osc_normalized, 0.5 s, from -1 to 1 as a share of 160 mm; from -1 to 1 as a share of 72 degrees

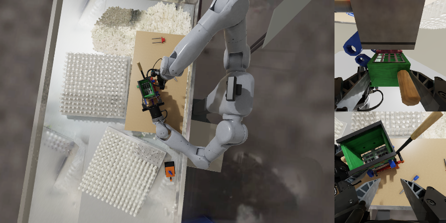R 405 -66 254, 27 1 -96, 0 -100 -1, 49. L 465 15 246, 40 -89 22, 91 41 -1, 70. Camera 334 175 1167, 1 -7 -100, -99 -10 0

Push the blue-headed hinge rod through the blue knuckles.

[0.000, 0.000, 0.000, 0.000, 0.000, 0.000, -0.21, 0.001, 0.003, -0.047, 0.000, 0.000, 0.000, 0.29]
